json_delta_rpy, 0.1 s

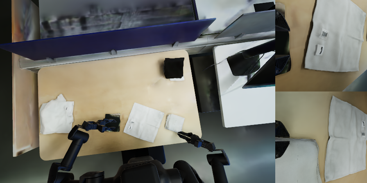R 82 -370 54, 28 69 -66, 93 -37 0, 9. L 230 202 68, -19 -69 -70, -96 27 0, 48. Camera 398 -36 1131, 10 0 -100, -12 -99 -1

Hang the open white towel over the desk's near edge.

{"right": {"grip": 0.00}, "left": {"position": {"x": 5.1, "y": -13.5, "z": 0.0}, "rotation": {"roll": 0.3, "pitch": -0.1, "yaw": -1.0}, "grip": 0.45}}
